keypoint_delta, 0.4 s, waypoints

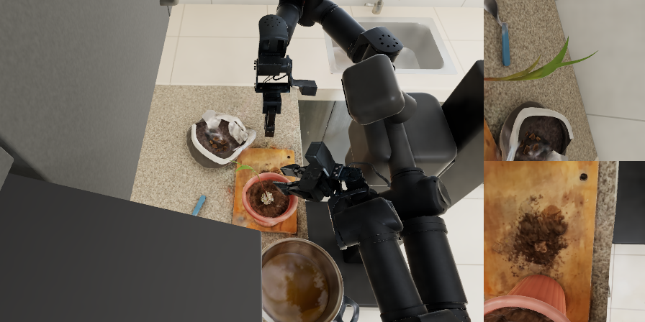R 85 835 634, -2 94 -34, -1 -34 -94, 37. L 108 773 423, -74 54 41, 48 -1 88, 41. Camera 1054, 0 85 53, 100 0 0

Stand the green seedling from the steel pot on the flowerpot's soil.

done
